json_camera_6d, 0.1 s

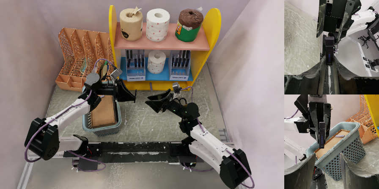R 37 25 766, -86 -51 -3, 23 -44 87, 46. L -44 14 761, 100 4 -1, -3 39 -92, 13. Camera 951, 3 -51 -86
{"right": {"position": [0.037, 0.025, 0.766], "rotation": [0.460, -0.735, -0.497, 0.232, -0.442, 0.867], "gripper": 0.046}, "left": {"position": [-0.044, 0.014, 0.761], "rotation": [0.034, -0.918, -0.395, -0.031, 0.394, -0.918], "gripper": 0.013}}

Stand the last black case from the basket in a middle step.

{"right": {"position": [0.037, 0.019, 0.752], "rotation": [0.478, -0.722, -0.500, 0.212, -0.457, 0.864], "gripper": 0.046}, "left": {"position": [-0.036, 0.021, 0.759], "rotation": [0.061, -0.890, -0.452, -0.130, 0.442, -0.888], "gripper": 0.000}}
